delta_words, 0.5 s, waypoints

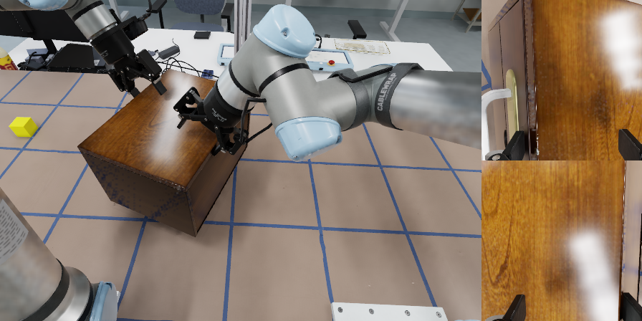R -83 410 412, -48 85 20, 78 52 -33, 88. L -214 416 565, 49 85 -21, 78 -53 -32, 88. Camera 673, 2 76 65, 100 -3 0

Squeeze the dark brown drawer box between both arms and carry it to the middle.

R right 119 down 8 near 49 tipaway 1 tipleft 1 L right 128 down 10 near 54 tipright 1
